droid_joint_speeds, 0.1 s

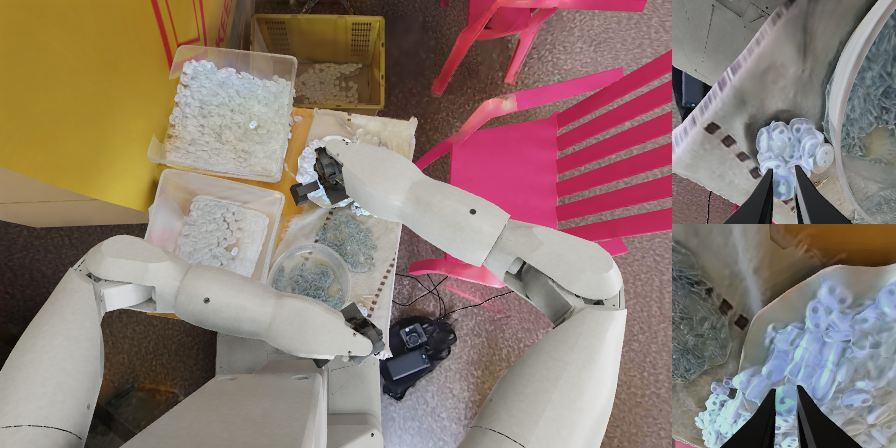R joints -57 -43 86 96 17 -32 72, 516 -132 60, -2 0 -100, 93 36 -2, 13. L joints 50 10 -105 -112 -46 -40 90, 194 -156 56, 5 4 -100, 85 53 6, 13. Camera 277 -122 959, 17 -1 -99, -3 -100 0

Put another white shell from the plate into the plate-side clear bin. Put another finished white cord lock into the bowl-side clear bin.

[-0.30, 0.10, -0.02, 0.05, 0.00, 0.23, 0.37, 1.00, 0.43, 0.14, 0.26, -0.37, 0.60, 0.42, 0.20, 1.00]
